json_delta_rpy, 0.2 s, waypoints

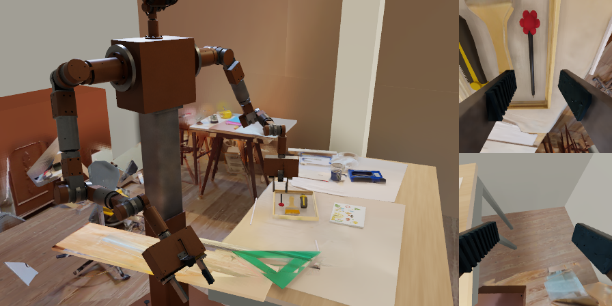R 601 -396 147, 75 0 -67, -2 -100 -1, 88. L 328 426 69, 0 1 -100, -84 -54 0, 50. Base. Camera 1259 -1034 873, -61 72 -34, 76 65 0

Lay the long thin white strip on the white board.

{"right": {"position": {"x": 0.1, "y": 0.0, "z": 0.1}, "rotation": {"roll": 0.0, "pitch": -0.1, "yaw": 0.0}}, "left": {"position": {"x": -11.5, "y": -49.9, "z": -9.4}, "rotation": {"roll": -0.2, "pitch": 1.0, "yaw": 0.0}}}
